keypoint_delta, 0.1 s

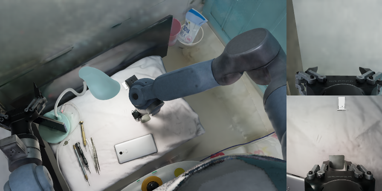R 3 1225 300, -1 100 0, 83 1 56, 39. L -353 858 290, -33 31 89, 94 -1 34, 104. Camera 1305, 0 95 30, 100 0 0

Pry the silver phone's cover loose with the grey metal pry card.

R500500500512501508488500492 L500500500496500498504500502
